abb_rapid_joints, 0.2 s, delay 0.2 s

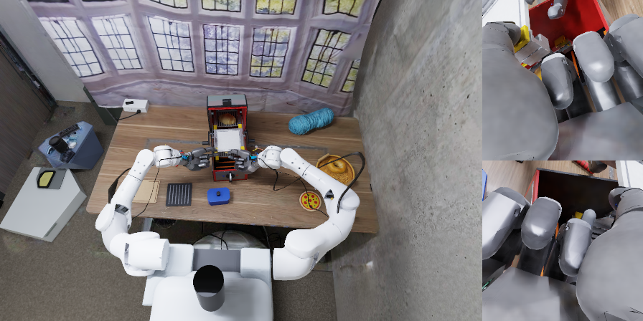R joints 7 -53 -75 -102 141 -28 -42, 566 11 190, 27 96 -10, 11 7 99, 22, tips -43 -149 234, -41 -178 235, -15 -137 142, 7 -135 145, 23 -142 130. L joints 29 47 24 -99 -123 55 47, 566 77 206, 29 -96 0, 0 0 -100, 26, tips -37 146 230, -36 184 231, -12 139 145, 10 140 147, 28 145 133. Camera -161 -49 1350, 52 0 -86, 4 -100 2
T_ROB_R: MoveAbsJ [6.5,-52.8,-74.9,-102.0,140.5,-28.2,-42.3], vmax, fine, tool0;
T_ROB_R: g_MoveTo 22.0;
T_ROB_R: Set_thumb [-42.8,-148.7,234.4];
T_ROB_R: Set_index [-41.1,-178.5,234.9];
T_ROB_R: Set_middle [-14.6,-136.7,142.3];
T_ROB_R: Set_ring [7.4,-135.4,145.0];
T_ROB_R: Set_little [23.1,-141.6,129.7];
T_ROB_L: MoveAbsJ [29.0,47.0,24.2,-98.8,-123.1,54.8,47.1], vmax, fine, tool0;
T_ROB_L: g_MoveTo 26.3;
T_ROB_L: Set_thumb [-36.7,146.1,230.1];
T_ROB_L: Set_index [-36.4,183.9,231.5];
T_ROB_L: Set_middle [-12.3,139.2,144.7];
T_ROB_L: Set_ring [10.2,140.3,146.7];
T_ROB_L: Set_little [28.3,144.8,133.3];

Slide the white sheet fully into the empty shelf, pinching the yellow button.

T_ROB_R: MoveAbsJ [6.5,-52.8,-74.9,-102.0,140.5,-28.0,-42.3], vmax, fine, tool0;
T_ROB_R: g_MoveTo 25.0;
T_ROB_R: Set_thumb [-42.7,-148.8,234.3];
T_ROB_R: Set_index [-41.1,-178.3,234.9];
T_ROB_L: MoveAbsJ [29.0,47.0,24.2,-98.8,-123.1,54.9,47.1], vmax, fine, tool0;
T_ROB_L: g_MoveTo 53.1;
T_ROB_L: Set_thumb [-41.5,134.4,232.7];
T_ROB_L: Set_index [-40.1,194.8,233.6];
